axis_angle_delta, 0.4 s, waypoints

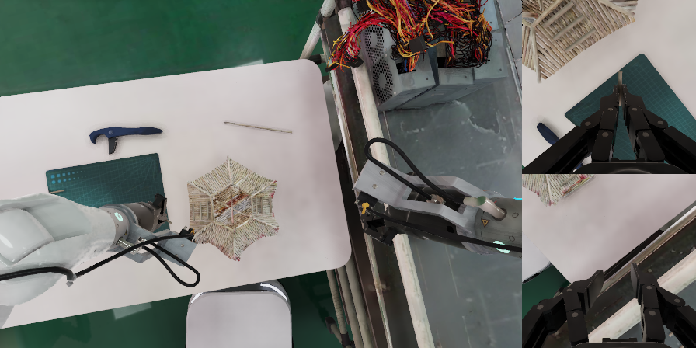R 442 -230 308, 8 16 -98, 87 -50 -1, 30. L 407 173 154, -1 -5 -100, -86 52 -1, 3. Camera 452 1 865, 7 -7 -100, -1 -100 7

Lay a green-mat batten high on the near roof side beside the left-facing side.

right position: 1.2 -16.5 -0.6; rotation: -0.03 -0.04 -1.00 25.8; gripper: 2.2
left position: -3.8 -8.9 4.2; rotation: -0.36 0.40 0.84 3.0; gripper: 0.1
